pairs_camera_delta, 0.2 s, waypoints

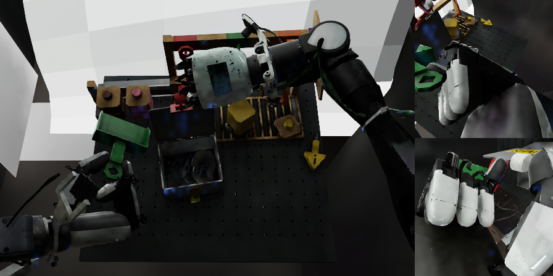R 1 -91 755, -15 54 83, 94 -18 28, 30, tips 51 107 74, 54 52 79, 28 80 14, 41 79 -2, 54 79 -14. L -154 42 672, -1 -58 81, 89 37 28, 18, tips 39 -95 72, 39 -51 74, 23 -73 15, 37 -72 0, 53 -72 -12. Camera 851, -2 -43 -90

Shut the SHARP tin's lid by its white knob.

R: position x=-2 y=+5 z=+7 rotation rx=-0.3 ry=+0.3 rz=+0.0 grip=+6 thumb thumb_x=+0 thumb_y=-1 thumb_z=+0 index index_x=+0 index_y=+0 index_z=+0 middle middle_x=+0 middle_y=+0 middle_z=+0 | L: position x=+0 y=+0 z=+0 grip=-18 thumb thumb_x=+0 thumb_y=+0 thumb_z=+0 index index_x=+0 index_y=+0 index_z=+0
